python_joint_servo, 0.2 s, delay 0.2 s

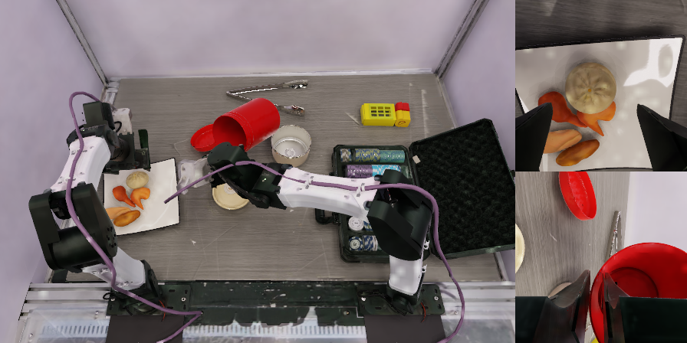R joints 63 108 81 -5 25 -58, 323 111 181, 72 50 -49, 55 1 83, 11. L joints 14 89 64 -38 4 7, 334 380 97, 45 4 -89, 10 -99 1, 81. Camera -178 8 943, 50 3 -86, 0 -100 -3
right.servo_j([1.098, 1.877, 1.407, -0.094, 0.434, -1.009])
right.gripper.move(0.011)
left.servo_j([0.241, 1.555, 1.109, -0.655, 0.070, 0.123])
left.gripper.move(0.081)

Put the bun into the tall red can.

right.gripper.move(0.000)
left.servo_j([0.251, 1.600, 0.988, -0.489, 0.069, 0.122])
